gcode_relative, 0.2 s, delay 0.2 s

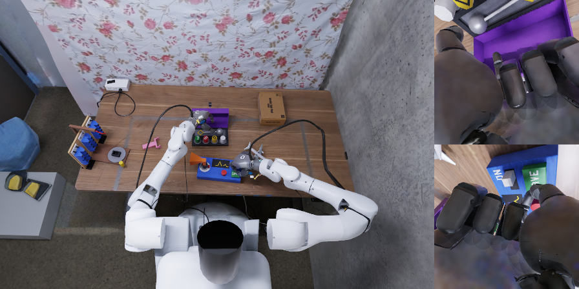R 382 -107 78, 0 -1 -100, -85 -52 0, 0, tips -48 -160 222, -50 -164 224, -21 -142 134, -1 -145 130, 17 -145 120. L 639 20 104, -3 -26 -97, 99 12 -6, 56, tips -82 136 217, -84 206 217, -35 150 115, -16 152 116, 7 158 113. Camera -142 16 1306, 49 -2 -87, 0 -100 2

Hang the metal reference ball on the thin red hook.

T1 G91 G1 X-0.4 Y0.3 Z-0.2
T2 G91 G1 X2.7 Y-5.3 Z-4.9 A0.0 B-0.8 C-0.1 S54.8
